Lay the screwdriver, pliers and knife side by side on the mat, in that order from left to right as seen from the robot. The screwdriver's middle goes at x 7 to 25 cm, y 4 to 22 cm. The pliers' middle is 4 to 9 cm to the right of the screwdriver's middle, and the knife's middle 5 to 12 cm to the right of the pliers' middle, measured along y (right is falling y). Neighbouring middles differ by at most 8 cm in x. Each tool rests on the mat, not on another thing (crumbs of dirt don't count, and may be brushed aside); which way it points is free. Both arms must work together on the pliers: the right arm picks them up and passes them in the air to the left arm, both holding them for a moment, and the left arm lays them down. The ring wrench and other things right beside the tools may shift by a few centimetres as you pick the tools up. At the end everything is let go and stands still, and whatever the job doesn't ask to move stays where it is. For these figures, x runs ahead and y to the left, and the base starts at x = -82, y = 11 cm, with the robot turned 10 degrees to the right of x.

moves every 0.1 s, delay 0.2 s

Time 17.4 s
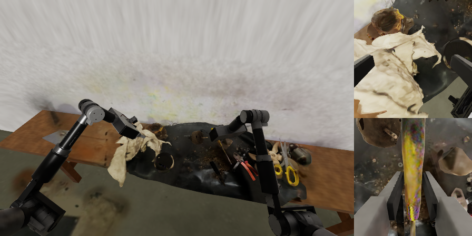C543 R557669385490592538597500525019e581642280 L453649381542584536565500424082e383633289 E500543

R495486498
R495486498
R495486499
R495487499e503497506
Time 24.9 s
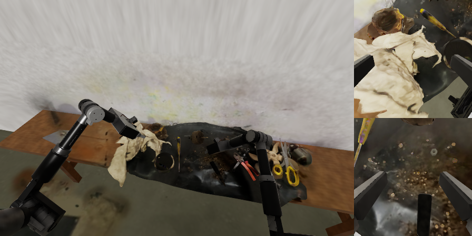C543 R551684374464586537590522538055e580649262 L453649381541584536565500424082e383633289 E500543

R577507468504500492500e513509468
R569505469503500492500e512507473
R559503472503500493500e510505476
R548502475502500494500e508504480
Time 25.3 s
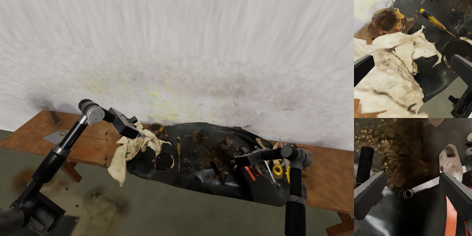C543 R585686363472586543591509540055e585653249 L453649381541584536565500424082e383633289 E500543

R535501480501500495500e506502485
R520500488501500497500e503501491
R507500495e501501496
hold
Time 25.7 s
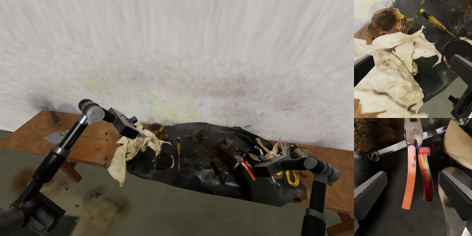C543 R603687354479586546591501541055e588655242 L453649381541584536565500424082e383633289 E500543

hold
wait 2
R499506504
R499510507
R499507505499499500500
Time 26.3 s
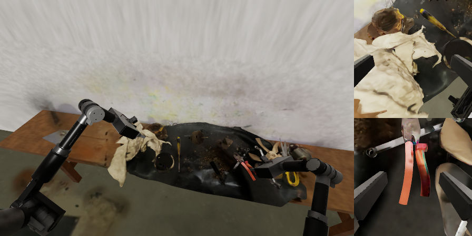C543 R604687353479586547591500541055e589655241 L453649381541584536565500424082e383633289 E500543

R499507505
R498510507
R498507505
R499507505
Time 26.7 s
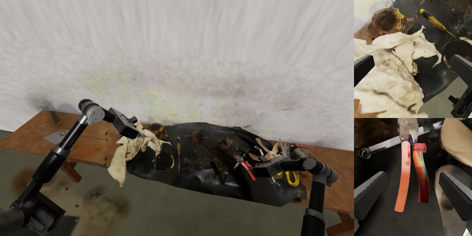C543 R604691356479586546591500541055e589655243 L453649381541584536565500424082e383633289 E500543

R499510507500499499500
R498507505
R498507505
R498510506
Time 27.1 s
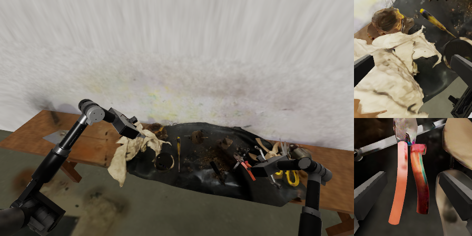C543 R603694358480587546591500541055e589655244 L453649381541584536565500424082e383633289 E500543

R497512505
R497511505
R497510504
R497509503
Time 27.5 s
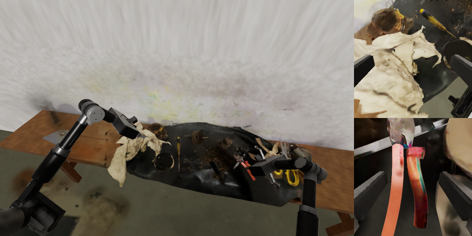C543 R603697361480586547591498541055e589654245 L453649381542584536565500424082e383633289 E500543

R500500500500500500500 B500500500
R500500500
hold
hold
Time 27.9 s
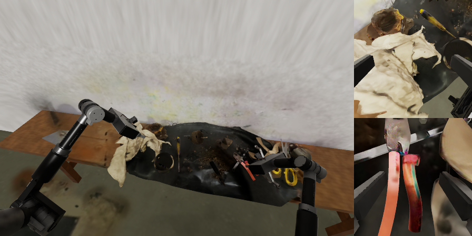C543 R603696363481586548591497542055e588654246 L453649381541584536565500424082e383633289 E500543

hold
hold
R500495500500500500492
R500489500500500500492
R498492500
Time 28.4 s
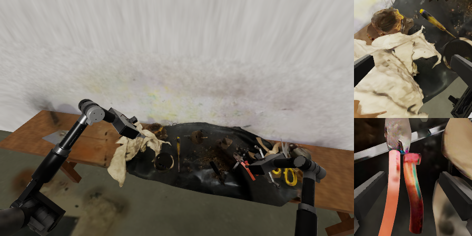C543 R603696363481586547591497542052e588654246 L453649381541584536565500424082e383633289 E500543

R497497500
R497499500
R496500500
R496500499
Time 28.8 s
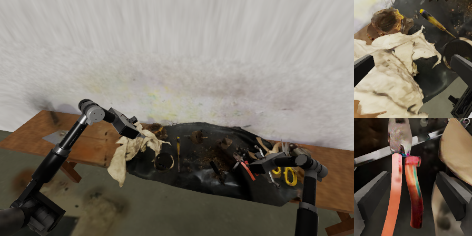C543 R603693363481586547591498542048e588654247 L453649381541584536565500424082e383633289 E500543

R496499499499500501500
R496499500
R496499500
R497499500
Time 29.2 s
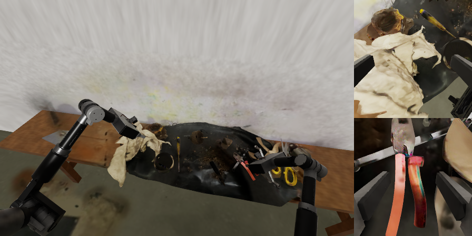C543 R602693362480586547591498542048e588654247 L453649381541584536565500424082e383633289 E500543

R499500500
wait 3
R497503501499499501500
R494506502
R496508502
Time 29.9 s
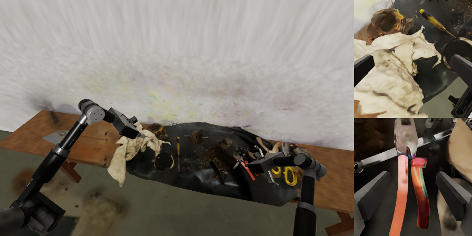C543 R601693362480586546591499542048e587654247 L453649381541584536565500424082e383633289 E500543

R498508501
R499508501
R499509501
R499509500
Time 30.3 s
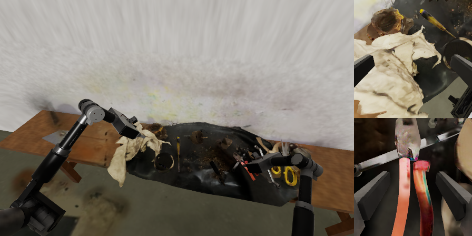C543 R600695364479586546591499542048e587654247 L453649381541584536565500424082e383633289 E500543

R500508499
R500507500
R500506500
R500504499499500500492
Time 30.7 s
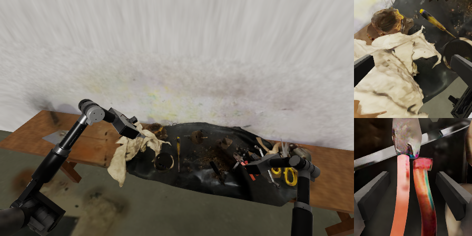C543 R600699364479586546591499542048e587654247 L453649381541584536565500424082e383633289 E500543

R500501500500500500492
R500500500500500500483
R500500500500500500483
R500500500500499500483
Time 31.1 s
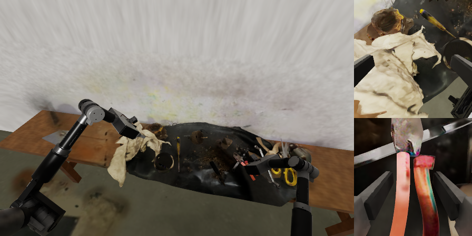C543 R599700364479586546591499542040e587654247 L453649381541584536565500424082e383633289 E500543

R500501500500499500492
R500500500500500500492
R500494499500500500492
R500488500
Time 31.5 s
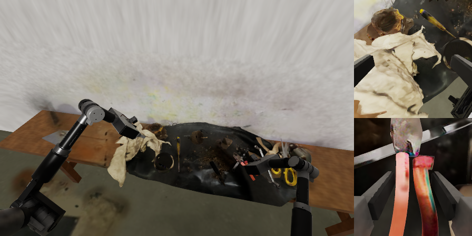C543 R599700364479586546590500543038e587654247 L453649381541584536565500424082e383633289 E500543

R500486500
R500486500
R498488497
R496489494
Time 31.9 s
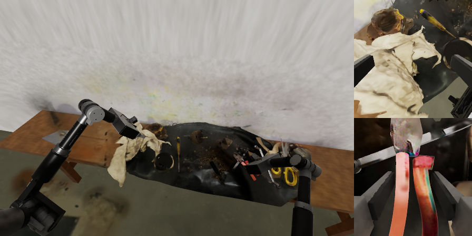C543 R599696362479587545590500543038e587654247 L453649381541584536565500424082e383633289 E500543

R496489492
R496489492
R496489492
R496489492
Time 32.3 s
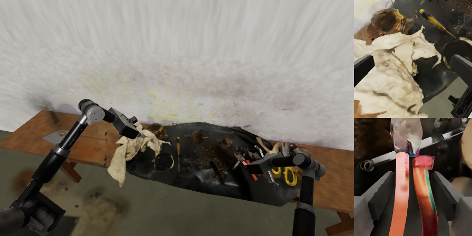C543 R598692360479587545590500543038e586654246 L453649381541584536565500424082e383633289 E500543

R496490492
R498494496
hold
hold
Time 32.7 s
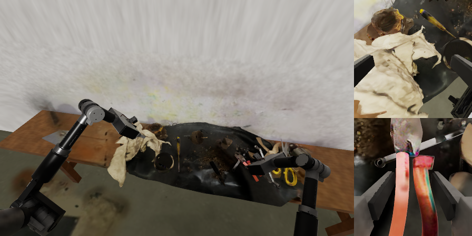C543 R597687357479587545590500543038e585654244 L453649381541584536565500424082e383633289 E500543

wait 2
R489497504500496501490e501500505
R461489513501484502490e505498517
R431480520503469502490e511496532
R415473517503458501490e516492544
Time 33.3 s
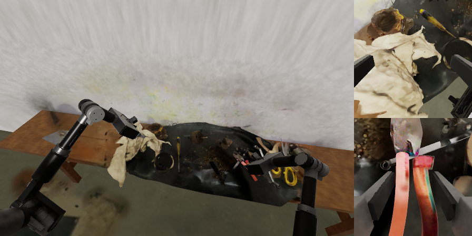C543 R591686358475587543588502548038e586654247 L453649381541584536565500424082e383633289 E500543

R416472507502453499490e519488551
R430476498502454498490e519485551
R450482491501459497490e518483545
R471487489500468497490e516485537
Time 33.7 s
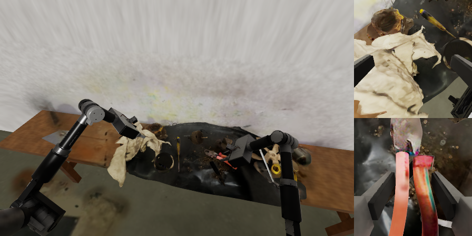C543 R556676361452585522542500591038e591650264 L453649381541584536565500424082e383633289 E500543

R487493493499482498490e510490523
R496497498500494499490e504496509
hold
hold
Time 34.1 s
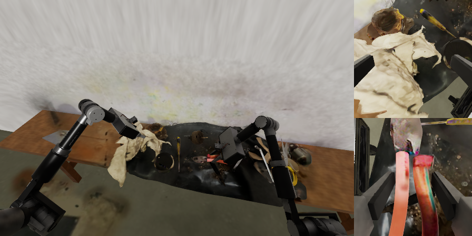C543 R544671357450586502504500600038e596645277 L453649381541584536565500424082e383633289 E500543

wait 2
L513502498499503500500e505498505
L546508493499512500500e516493513
L583514484498523500500e530487522
L607517471498529500500e542481528
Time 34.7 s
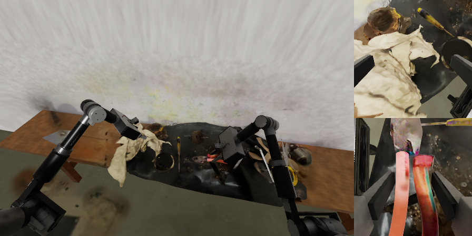C543 R544671357450586502504500600038e596645277 L458651380543584533561500421082e385632291 E500543

L614517462499531501500e548476529
L606518456500531503500e550472528
L587517458501528503500e546471523
L563514466502521503500e537476516
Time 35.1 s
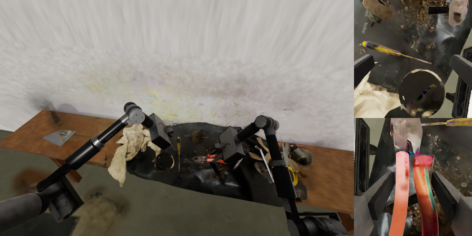C543 R544671357450586502504500600038e597645277 L502659367552585510523498403082e401625301 E500543

L535509480502512502500e523484509
L513503493501504501500e509493504
L502501499
hold
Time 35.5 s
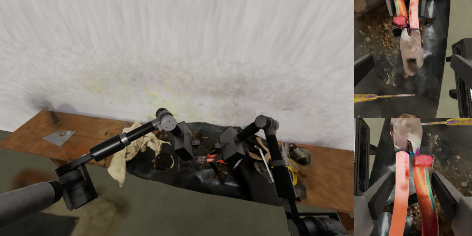C543 R544671357450586502504500600038e597645277 L525663355550586498496500400082e415616308 E500543

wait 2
L502504500500500500494
L504507500500500500494
L504507500500500500487
L504506500500501500487e510507493
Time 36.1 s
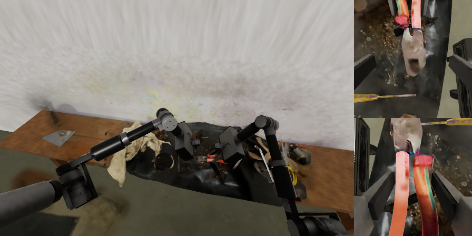C543 R544671357450586502504500600038e597645277 L525664355550587499497500400078e415616308 E500543

L503507499500501500487e511508492
L505507498499500500487
L502504499499500500493
L502503500
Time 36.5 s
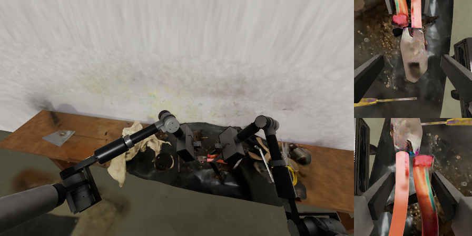C543 R544671357450586502504500600038e597645277 L527667355550587498496500400058e418618306 E500543

L502505500
L503505500
L503505500e506504495
L502504500e506505495
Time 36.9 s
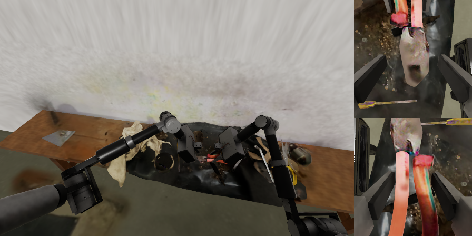C543 R544671357450586502504500600038e597645277 L528669355550587498496500400055e419618306 E500543

L502503499
L502503499
L502503500
L502503500
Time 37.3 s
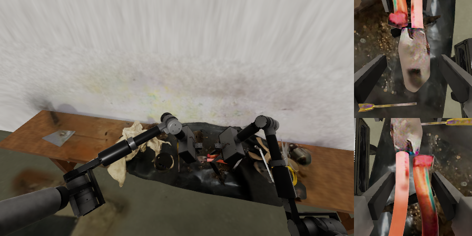C543 R544671357450586502504500600038e597645277 L529670355550587498496500400055e421619304 E500543

L502503500
L502504500
L501503500
L501502499
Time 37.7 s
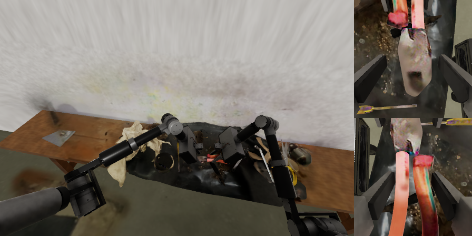C543 R544671357450586502504500600038e597645277 L529671355550587498496500400055e422619304 E500543

L501503499
L502503500
L502503500
L501503500
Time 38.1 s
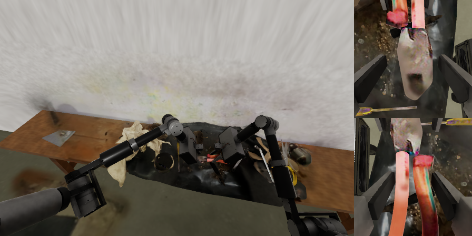C543 R544671357450586502504500600038e597645277 L530672355550587498496500400055e422620304 E500543

L500502500500500500494
L500501500500500500494
L500500500500500500487
L500500500500500500487
